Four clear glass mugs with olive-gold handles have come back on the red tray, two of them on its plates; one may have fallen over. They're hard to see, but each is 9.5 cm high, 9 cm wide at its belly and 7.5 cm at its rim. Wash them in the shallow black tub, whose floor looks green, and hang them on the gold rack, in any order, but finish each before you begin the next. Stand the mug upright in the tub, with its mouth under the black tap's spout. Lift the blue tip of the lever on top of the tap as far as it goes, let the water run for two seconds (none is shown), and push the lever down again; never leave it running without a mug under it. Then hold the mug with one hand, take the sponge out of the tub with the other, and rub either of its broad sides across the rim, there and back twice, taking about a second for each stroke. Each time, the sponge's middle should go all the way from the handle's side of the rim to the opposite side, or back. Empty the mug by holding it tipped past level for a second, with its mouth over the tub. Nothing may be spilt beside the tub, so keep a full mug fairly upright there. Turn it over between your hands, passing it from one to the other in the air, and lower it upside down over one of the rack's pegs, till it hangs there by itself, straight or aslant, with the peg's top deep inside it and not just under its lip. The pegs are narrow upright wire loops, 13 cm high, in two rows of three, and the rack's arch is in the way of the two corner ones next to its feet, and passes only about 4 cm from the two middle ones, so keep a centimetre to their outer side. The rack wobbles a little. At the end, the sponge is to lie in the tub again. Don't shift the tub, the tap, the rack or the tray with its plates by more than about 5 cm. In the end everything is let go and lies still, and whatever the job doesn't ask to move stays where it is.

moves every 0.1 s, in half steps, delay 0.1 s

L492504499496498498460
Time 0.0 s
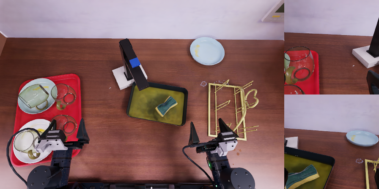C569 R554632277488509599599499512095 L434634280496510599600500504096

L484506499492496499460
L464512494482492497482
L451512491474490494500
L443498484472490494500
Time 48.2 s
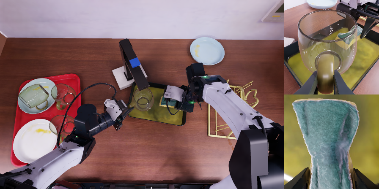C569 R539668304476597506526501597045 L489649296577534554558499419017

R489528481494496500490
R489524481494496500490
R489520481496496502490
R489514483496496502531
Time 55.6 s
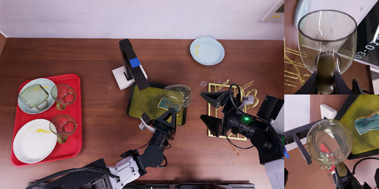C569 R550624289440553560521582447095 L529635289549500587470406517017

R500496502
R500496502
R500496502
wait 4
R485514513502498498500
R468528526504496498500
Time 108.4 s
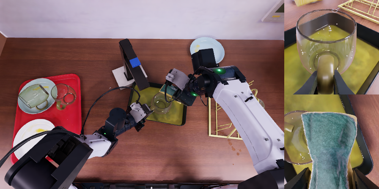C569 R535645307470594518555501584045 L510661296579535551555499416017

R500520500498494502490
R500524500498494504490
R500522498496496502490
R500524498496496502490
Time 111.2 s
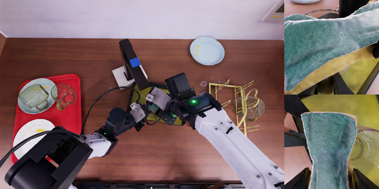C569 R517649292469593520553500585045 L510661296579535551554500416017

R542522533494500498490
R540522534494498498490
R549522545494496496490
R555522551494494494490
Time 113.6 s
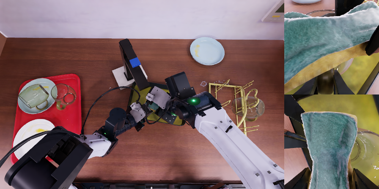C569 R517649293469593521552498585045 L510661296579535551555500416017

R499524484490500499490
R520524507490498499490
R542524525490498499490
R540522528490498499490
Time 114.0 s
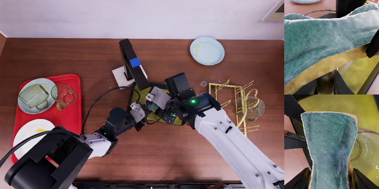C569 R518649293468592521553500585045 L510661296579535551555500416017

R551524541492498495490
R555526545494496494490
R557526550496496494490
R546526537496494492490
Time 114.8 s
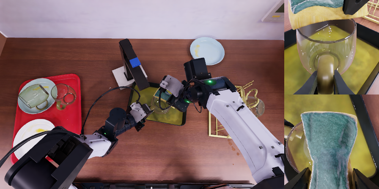C569 R529649304467592520553501585045 L510661296579535551555500416017

R527526520492498495490
R527526516492498495490
R527526518494498494490
R527526518494498494490
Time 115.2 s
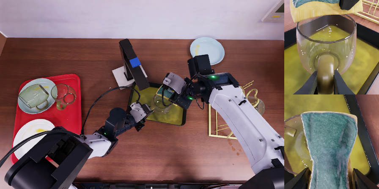C569 R532649307467592520553501585045 L510661296579535551555500416017

R523526515494498494490
R519526513494498496490
R517526509494498496490
R515526509494498496490
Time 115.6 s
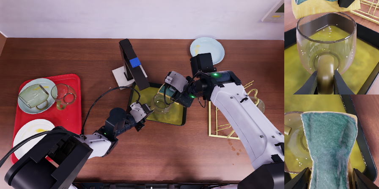C569 R534649308467592520553501585045 L510661296579535551555500416017

R512526507494498496490
R510526507494498496490
R500500500500500500490
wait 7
R506488504
R513476509
R523468519
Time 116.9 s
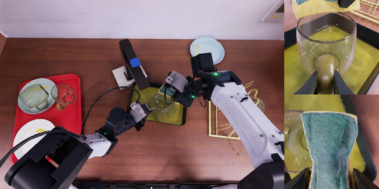C569 R534649308467593519553501585045 L510661296579535551555500416017

R528466528
R517478523 L486496501
R505494514 L474492500
R496504506 L452480497
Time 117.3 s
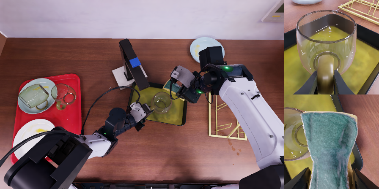C569 R538644310468592521554500584045 L510660296579534551555500416017

R496504506 L430478496
R496502506 L441484494
R494514498498490502490 L445476491502506502490
R491526491498484502490 L443472486500510502490
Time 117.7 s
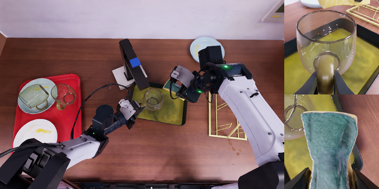C569 R538645311468593520553500585045 L500655298577534554557499418017

R491528489498486502490 L451478485500508502490
R489552477496476500490 L467478488504508500490
R486574465494468498490 L479490485500510502490
R486574463492468499490 L483504485496510502490
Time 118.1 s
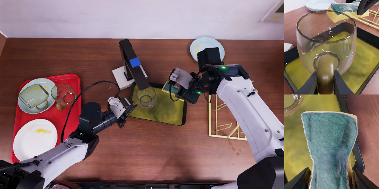C569 R538648310467593518546499589045 L492648298578533554557499418017

R484574461494468500490 L489506489498508502490
R482568467496468500490 L497508490500506502490
R482566465494470500490 L499510490498506502490
R482548471494478500490 L497512492
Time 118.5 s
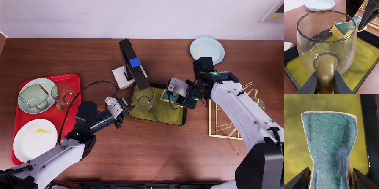C569 R538659306466594511533501594045 L491648297579533552556499417017

R483540477496484502490 L497512492
R485538483498490504490 L498510494
R485542483496492502490 L498510496
R487542479494494502490 L498510496
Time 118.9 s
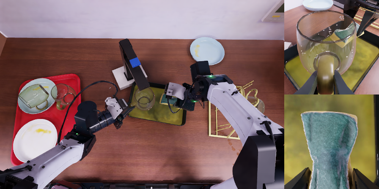C569 R537663305466594509527500596045 L491648297579533551554499416017

R487536481496494502490 L500508498
R487532481496494502490 L500508498
R487532481494496502490 L500508498
R487532481494496502490 L500508498
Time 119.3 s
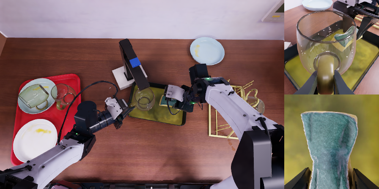C569 R537667305466594508525500597045 L491648296580533551554500416017

R487530481494496502490 L500506498
R487522481494496502490 L500506500
R487518483 L500504500
R487514483496498502531 L500504500
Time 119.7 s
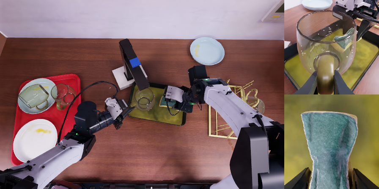C569 R537670304466594508525501597045 L490648296580534551554499416017

R487514483496498502531 L500504500
R487514483496498502524 L500504500
R487514483
R489510487
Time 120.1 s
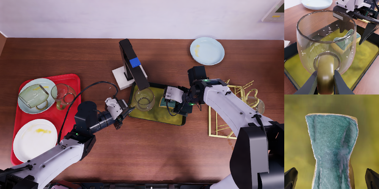C569 R536671304466594507524502597074 L490649296579534550554499416017

R494506492
R498502496
hold
hold
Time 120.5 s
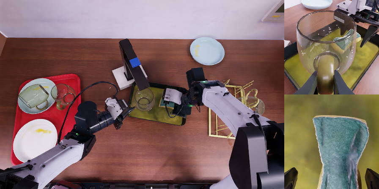C569 R535671302465594506523503597074 L490649296579534550554499416017

hold
R504484500 L504500500498498496490
R508470497 L510502499494496492490
R516442499500504502500 L518502497487492485490
R526414504504506504500 L524502494481488479490
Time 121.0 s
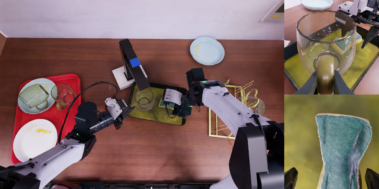C569 R535672301465594504523504597074 L491649296580533551554498416017

R527400518510506505500 L524502492479488479490
R538390528517514509500 L524504494475486478490
R544390523515518511500 L524502496474484476490
R547390517511522513500 L526500496474484474490
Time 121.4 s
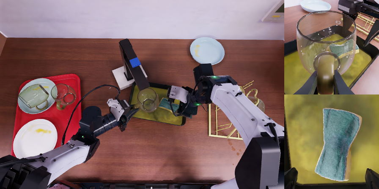C569 R538663299463593501527509596074 L495649295581528551556487418017

R547388517511526515522 L526500496470482472490
R547388515509528517522 L526498498470482472490
R545394513509530517510 L522498501470482474490
R545394511509532519500 L524494500470480472490
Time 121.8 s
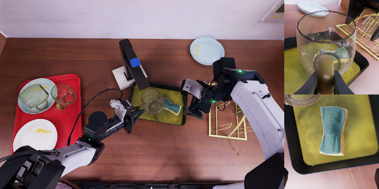C569 R546650299457590505538513591095 L500648293582523552557470423017

R546392505507534520500 L524492498470478470490
R540402505507530518500 L522492501474480472490
R538400504507534520500 L522490503470478470490
R540398495503538522500 L524486502468476466490
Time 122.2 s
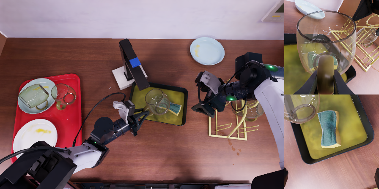C569 R553637299449586511553520583095 L506647291582517554555451432017

R532414498505530518500 L516486505474480474490
R530416496505530518500 L516484505472478472490
R525418488501534522500 L522480505470476466490
R527418480498540526500 L530472504467474460490
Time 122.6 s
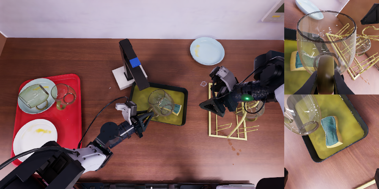C569 R557629298444581516562528574095 L509646289581515556552437442017

R523420479498542526500 L530470506465474458490
R510436475496542528500 L531464512467472456490
R502450472494542528500 L531454518469470452490
R490474465486542531500 L533450520469468450490
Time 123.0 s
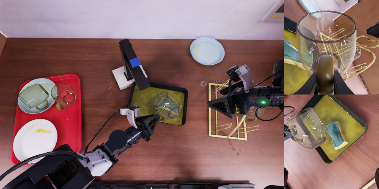C569 R561621294437573525571543556095 L516645285579512560542418461017

R484492463482540533500 L531448520469468450490
R478506467480540533500 L529450520469468450490
R474512470480540535500 L529452522469468450490
R472512476480540535500 L527460522469468450490
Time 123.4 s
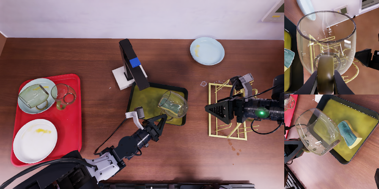C569 R558623288431566529572559536095 L522640285574506567527406479017

R475512480478540535500 L525464520469470450490
R479508487478540537500 L523466521469470448490
R481506491476540538500 L523464523469470448490
R488498499478540539500 L523468523469470448490
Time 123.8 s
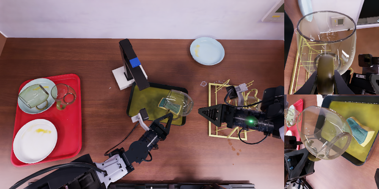C569 R553629285427558536566574516095 L527638285568503573508400497017

R494490502478542539500 L523472523469470446490
R501480508478542539500 L521478521471472448490
R507474512478542539500 L517482521473474452490
R508474507484530531500 L509482519482478463490
